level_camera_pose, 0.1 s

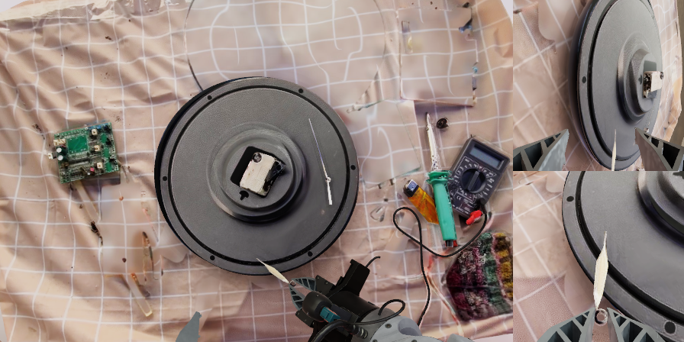R 47 669 -81, -52 79 32, 52 0 86, 7. L -85 632 -131, 27 55 79, 18 -83 52, 42. Camera 741, -1 99 13, 100 1 0
R512667230448579532552500586007 L479658217527555579518417552042

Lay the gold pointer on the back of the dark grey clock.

R505669240444580523536498593002 L479658217527555579518417552043
